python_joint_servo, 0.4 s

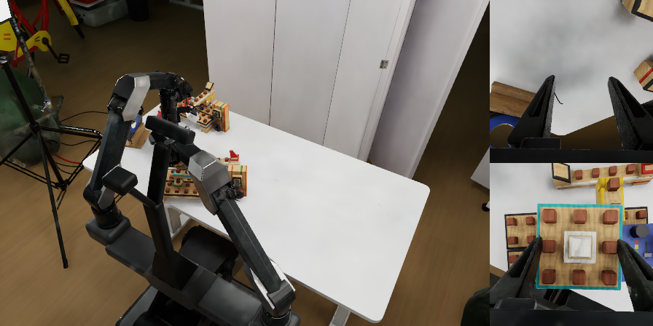R joints 71 141 -135 56 -26 41, 237 136 143, 58 25 -77, 41 -91 1, 77. L joints -4 127 -104 72 2 40, 352 312 102, -4 4 -100, -70 -72 0, 59. Camera -457 -517 1042, 61 38 -69, 53 -85 0
right.servo_j([1.237, 2.460, -2.351, 0.982, -0.459, 0.708])
right.gripper.move(0.077)
left.servo_j([-0.071, 2.217, -1.822, 1.251, 0.035, 0.701])
left.gripper.move(0.059)

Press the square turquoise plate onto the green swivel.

right.servo_j([1.291, 2.492, -2.363, 0.956, -0.464, 0.721])
right.gripper.move(0.036)
left.gripper.move(0.058)
